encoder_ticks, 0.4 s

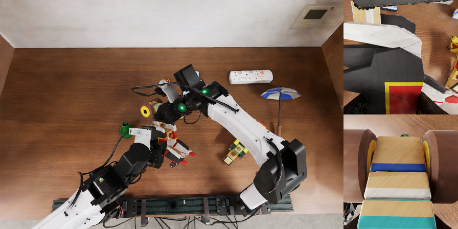R joints 33 99 84 -49 -35 3, 293 56 192, -1 68 -73, 62 -57 -54, 31. L joints -49 44 30 -23 -9 -37, 200 58 171, 63 -50 -60, -29 -86 41, 42. Camera 14 29 860, 39 -2 -92, -2 -100 1
2419,3175,3006,1493,1647,2081,31,1486,2546,2392,1784,1949,1623,42

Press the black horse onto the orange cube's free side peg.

2425,3177,3007,1494,1655,2084,0,1491,2548,2393,1787,1961,1623,0
